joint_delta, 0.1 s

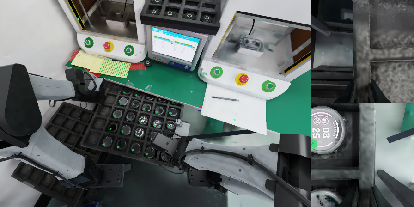R joints 63 86 22 -22 24 75, 141 -103 -31, 39 -13 -91, -23 -97 4, 15. L joints 15 110 50 -9 14 25, 365 285 -31, 39 -15 -91, -23 -97 6, 15. Camera 52 2 569, 42 0 -91, 0 -100 0

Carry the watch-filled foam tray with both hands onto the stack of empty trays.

R503544541520485454485 L576487481495505532485
